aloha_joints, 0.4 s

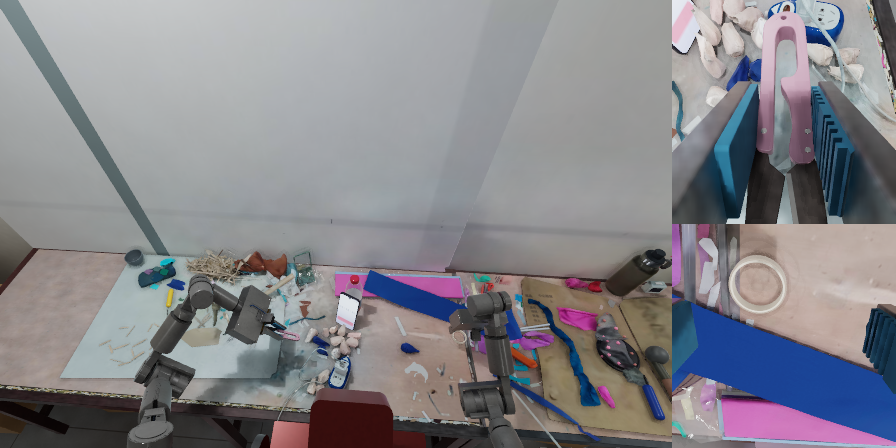R joints 151 -89 78 69 14 -117 8, 485 -382 114, 20 4 -98, -10 99 2, 74. L joints -130 -63 119 -104 -79 97 46, 396 219 197, -5 -64 -77, -99 10 -2, 22. Camera -57 12 1205, 67 5 -74, 7 -100 0
[-2.262, -1.102, 2.075, -1.811, -1.380, 1.690, 0.797, 0.30, 2.632, -1.554, 1.361, 1.206, 0.239, -2.040, 0.135, 1.00]

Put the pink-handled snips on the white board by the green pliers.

[-2.044, -0.903, 1.825, -1.682, -1.520, 1.684, 1.138, 0.22, 2.618, -1.541, 1.351, 1.046, 0.188, -1.887, 0.179, 1.00]
